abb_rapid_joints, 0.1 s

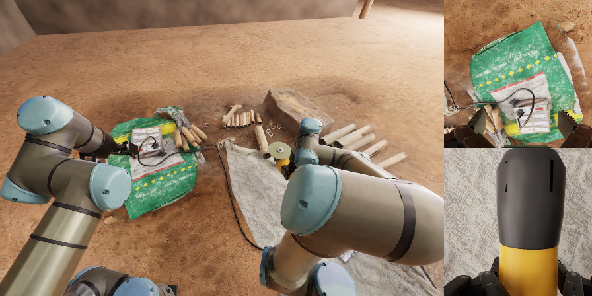R joints 68 -89 123 -125 -90 -42, 449 -320 118, 0 1 -100, -35 94 1, 62. L joints 73 -126 112 -103 -81 -14, 376 346 418, 46 2 -89, 0 100 3, 87. Camera -84 19 906, 69 -2 -73, -6 -100 -4
T_ROB_R: MoveAbsJ [67.6,-89.2,123.2,-124.6,-90.2,-42.0], vmax, fine, tool0;
T_ROB_R: g_MoveTo 62.3;
T_ROB_L: MoveAbsJ [72.8,-126.0,112.4,-103.1,-81.4,-14.1], vmax, fine, tool0;
T_ROB_L: g_MoveTo 87.4;

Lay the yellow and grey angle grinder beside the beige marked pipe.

T_ROB_R: MoveAbsJ [71.0,-83.7,117.1,-124.3,-90.1,-35.6], vmax, fine, tool0;
T_ROB_R: g_MoveTo 22.1;
T_ROB_L: g_MoveTo 87.5;
